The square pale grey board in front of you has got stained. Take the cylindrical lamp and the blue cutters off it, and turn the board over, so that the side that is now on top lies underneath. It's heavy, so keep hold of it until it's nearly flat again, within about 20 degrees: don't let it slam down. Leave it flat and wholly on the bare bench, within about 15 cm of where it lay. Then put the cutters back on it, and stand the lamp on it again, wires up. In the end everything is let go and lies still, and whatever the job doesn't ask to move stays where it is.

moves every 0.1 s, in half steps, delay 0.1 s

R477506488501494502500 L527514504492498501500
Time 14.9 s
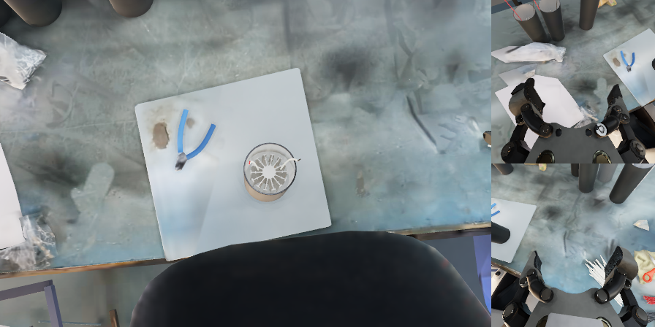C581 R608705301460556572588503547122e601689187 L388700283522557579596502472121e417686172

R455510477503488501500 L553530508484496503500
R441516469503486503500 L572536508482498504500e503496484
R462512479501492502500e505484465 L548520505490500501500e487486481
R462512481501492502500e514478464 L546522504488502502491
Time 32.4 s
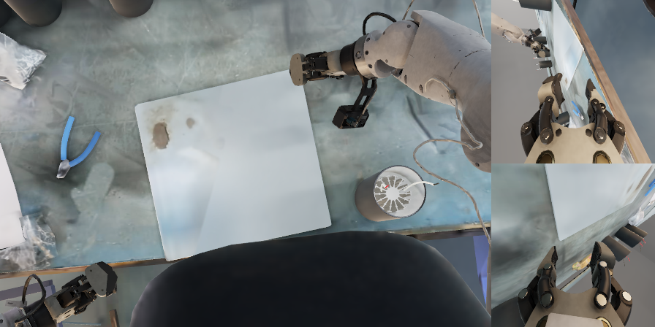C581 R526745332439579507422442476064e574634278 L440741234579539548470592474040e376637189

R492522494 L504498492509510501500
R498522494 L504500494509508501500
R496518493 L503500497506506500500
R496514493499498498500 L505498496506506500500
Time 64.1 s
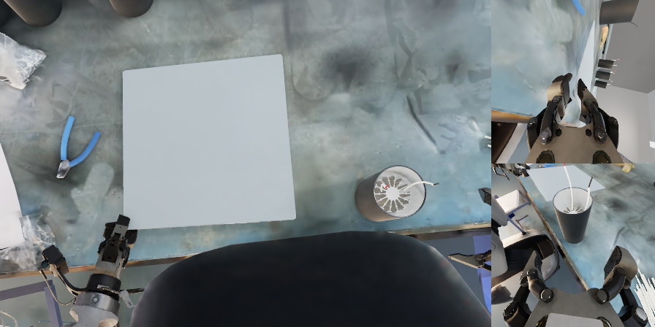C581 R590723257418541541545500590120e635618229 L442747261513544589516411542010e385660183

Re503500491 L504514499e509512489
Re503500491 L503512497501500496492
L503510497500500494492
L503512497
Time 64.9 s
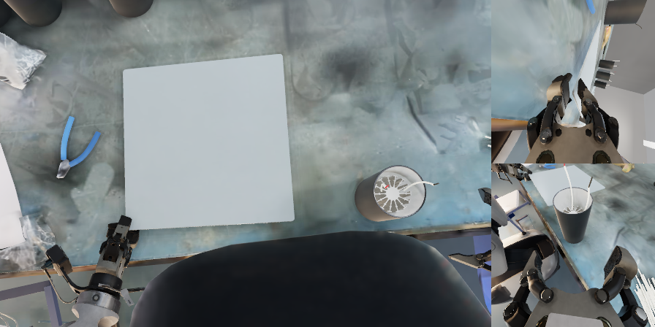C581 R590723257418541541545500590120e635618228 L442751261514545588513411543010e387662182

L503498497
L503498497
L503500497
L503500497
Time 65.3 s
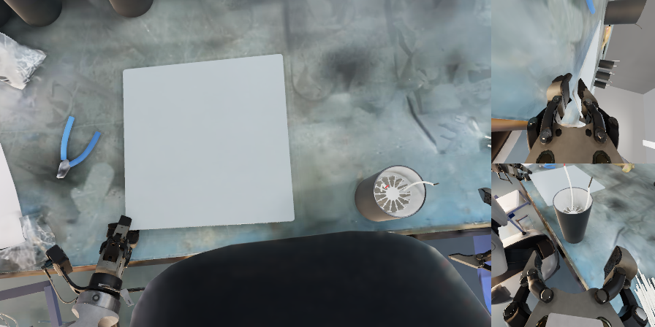C581 R590723257418541541545500590120e635618228 L442751261515544589512410543010e386661182

L503500497
L503498497
L503498497
L503500497
L503500497
L503500497
L503498497
L501494491492500501514
L499488485482500502512
L493486471484500503510
L487492460490500503500
L488490451489506506500
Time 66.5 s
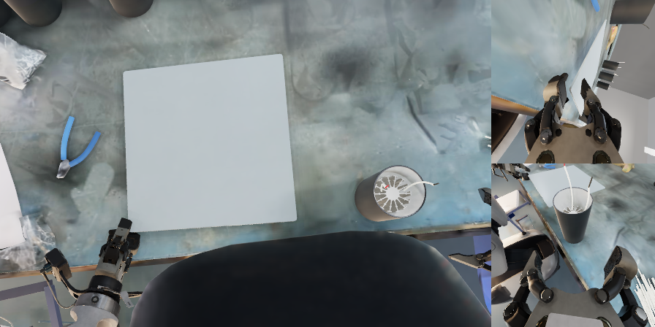C581 R590723257418541541545500590120e635618228 L443748256514553583512415552023e383655183

L487480454488510508500
L484464471485520518510
L491448490487528523510
L485450513488532523511
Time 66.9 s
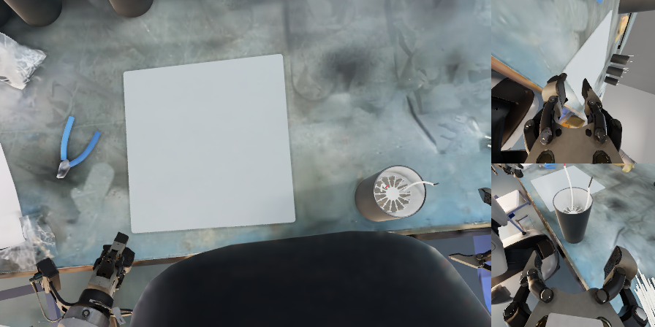C581 R590723257418541541545500590120e635618228 L442741252520563575530423556033e378643185

L481464519488532523506
L469478529489530525508
L466490532488532523505
L462498538488532523506
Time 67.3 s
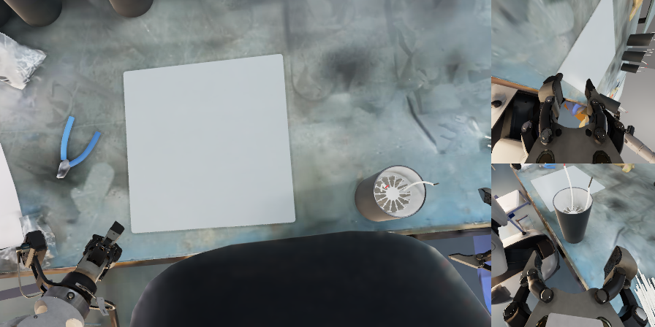C581 R590723257418541541545500590120e635618228 L440737256527571565551432553041e376633189

L456504540489530525500
L454506540491530524506
L454506540491530524505
L454506540490530526507
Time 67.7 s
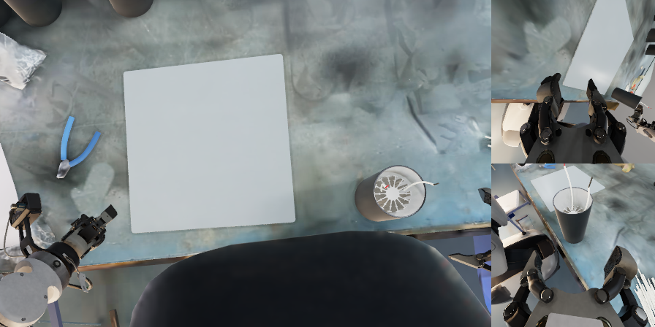C581 R590723257418541541545500590120e635618228 L433739263529582550575448542048e375630192

L457504543489530525500
L464504545490528522506
L464504545490528522500
L466506543490530520506
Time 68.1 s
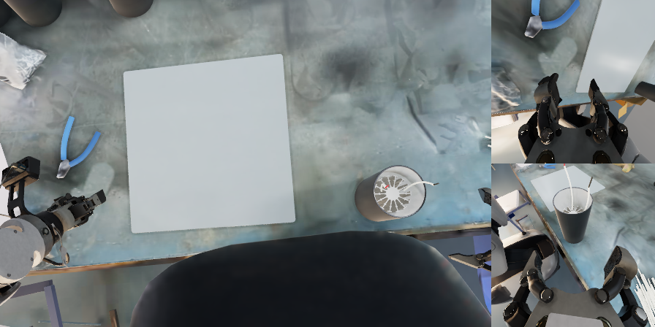C581 R590723257418541541545500590120e635618228 L427741270525589538588463528055e375634194

L466504543490528520500
L464506543490528522506
L466504545490528520500
L467506542490528520506
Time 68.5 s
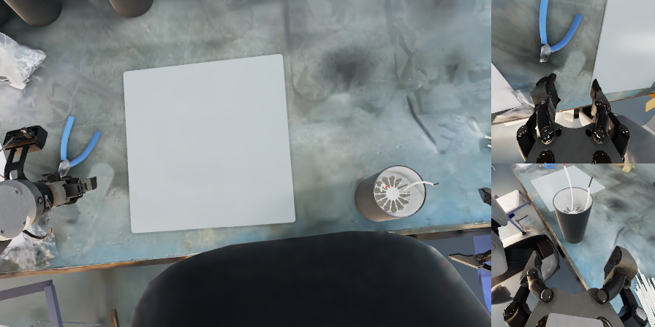C581 R590723257418541541545500590120e635618228 L420742277519595525597479509061e377642199

L469506542490530520500e519550538
L472506536489526518506e519546538
L475504533492520515500
L479504526494516513500
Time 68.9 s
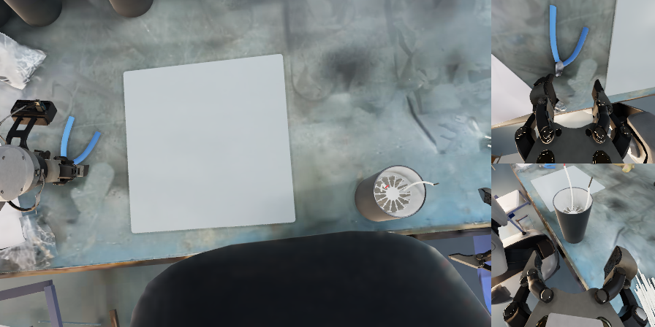C581 R590723257418541541545500590120e635618228 L414742284509598515599492490068e380650206

L489506512496508508500
L490506509496508506500
L487508506494510506500
L489504510496508506500
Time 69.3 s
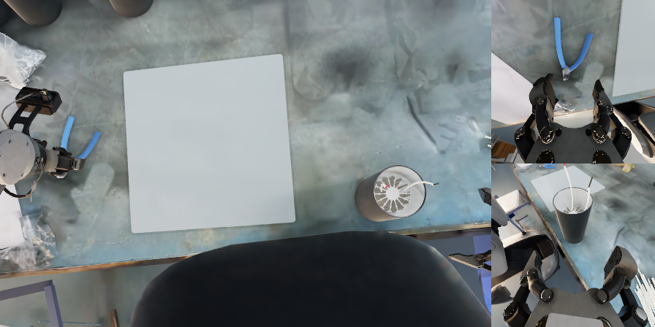C581 R590723257418541541545500590120e635618228 L412743287505599512598497482068e382652210

L490504508496506506500
L490506508496506506500
L491506505496506506500
L491506505496506506500
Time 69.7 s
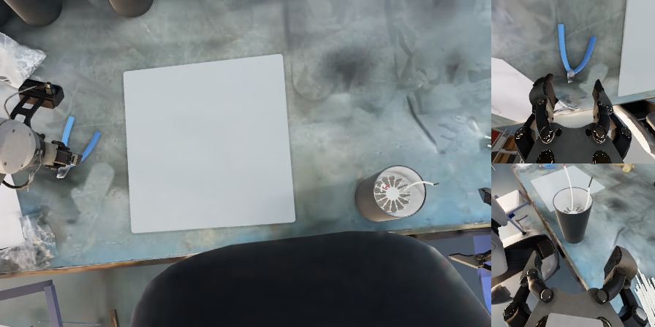C581 R590723257418541541545500590120e635618228 L410743289502600509597500477068e383654213

L492504502497504505500
L496504499
L496504495
L498504494
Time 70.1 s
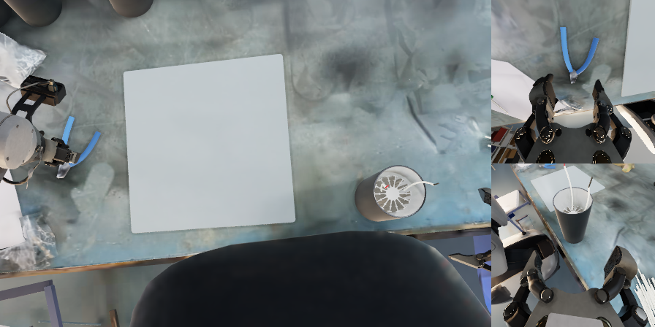C581 R590723257418541541545500590120e635618228 L409744290500600508597502475068e384654214

L498504494
L496504495
L496504495
L496504495
L496504495
L496504495
L496504495
L497504497
L497502497
L499502498
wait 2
R474502511 L496514489500502500495
R449506523 L491526480500502500495
R433502532 L487532473498504501488
R435502532 L481530475498502501490
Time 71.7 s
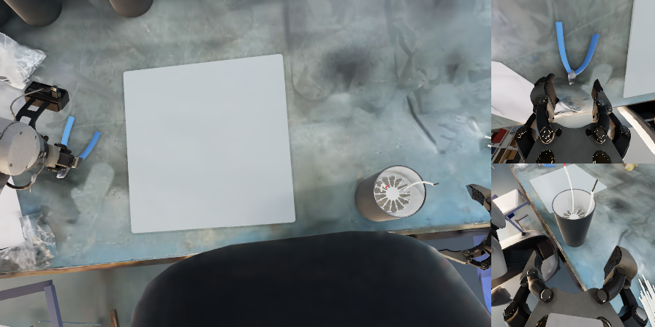C581 R581725261419542540544500590120e636619227 L409748287501600508596501473059e384655213

R438502529 L481530481500500500490
R445504526 L483526487501500502494
R466502517 L487516492
R471502516 L492512496
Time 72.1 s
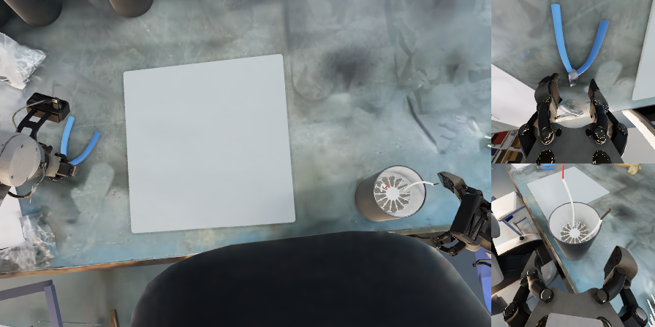C581 R572726266419542540545500589120e637623224 L407753285501600509596502473051e384656212

R471506514 L495512497
R469504514 L499514498
R482502508 L502510499
R485502507 L502508499
